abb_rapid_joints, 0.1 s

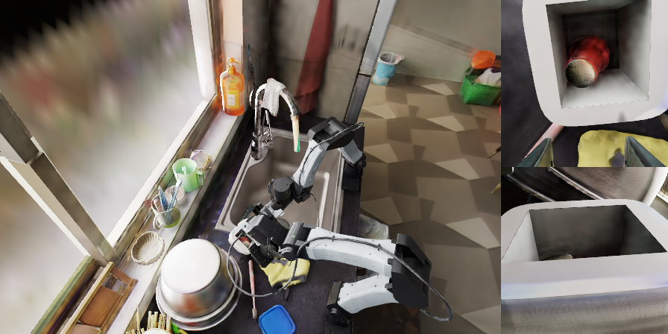R joints 50 126 54 62 -11 -27, 330 135 76, 49 86 -17, 82 -38 42, 89. L joints -10 69 48 -39 13 14, 281 213 127, 44 -30 -85, -47 -88 7, 42. Camera 184 642 982, 19 -65 -74, -96 -28 0
T_ROB_R: MoveAbsJ [49.7,126.3,54.4,61.9,-10.7,-27.2], vmax, fine, tool0;
T_ROB_R: g_MoveTo 89.3;
T_ROB_L: MoveAbsJ [-9.8,69.0,47.6,-39.2,12.7,13.6], vmax, fine, tool0;
T_ROB_L: g_MoveTo 42.0;

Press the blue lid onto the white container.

T_ROB_R: MoveAbsJ [47.6,128.0,56.6,62.5,-17.7,-12.4], vmax, fine, tool0;
T_ROB_R: g_MoveTo 48.9;
T_ROB_L: MoveAbsJ [-7.3,64.8,45.1,-42.3,12.3,19.3], vmax, fine, tool0;
T_ROB_L: g_MoveTo 41.4;
